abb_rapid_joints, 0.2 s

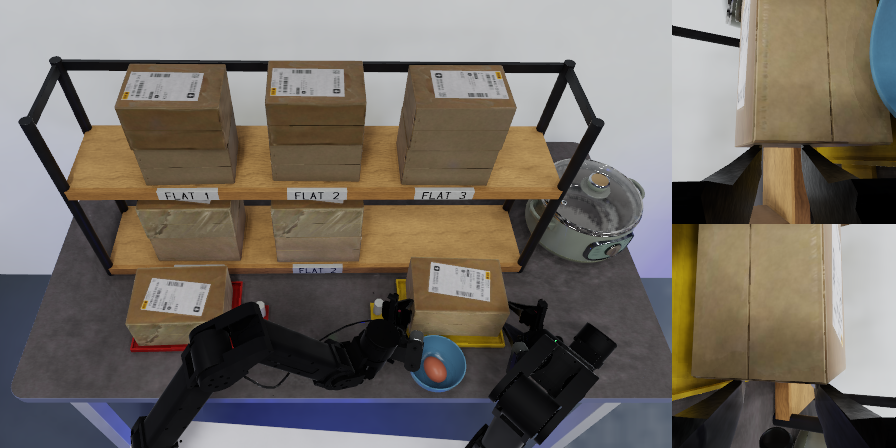R joints -48 81 28 0 -65 -130, 291 -392 89, 83 42 -38, 42 -1 91, 50. L joints -68 123 69 38 -34 72, 296 -181 100, 80 -54 -28, -34 -1 -94, 28. Camera -246 -16 1084, 61 -1 -79, 2 -100 2
T_ROB_R: MoveAbsJ [-47.5,80.7,28.1,-0.5,-65.3,-130.2], vmax, fine, tool0;
T_ROB_R: g_MoveTo 50.4;
T_ROB_L: MoveAbsJ [-67.7,122.8,69.2,38.0,-34.3,72.3], vmax, fine, tool0;
T_ROB_L: g_MoveTo 27.8;

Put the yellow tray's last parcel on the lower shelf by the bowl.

T_ROB_R: MoveAbsJ [-42.1,81.7,32.7,-0.8,-71.7,-125.0], vmax, fine, tool0;
T_ROB_R: g_MoveTo 49.7;
T_ROB_L: MoveAbsJ [-67.0,122.0,73.7,35.5,-25.8,72.9], vmax, fine, tool0;
T_ROB_L: g_MoveTo 28.0;
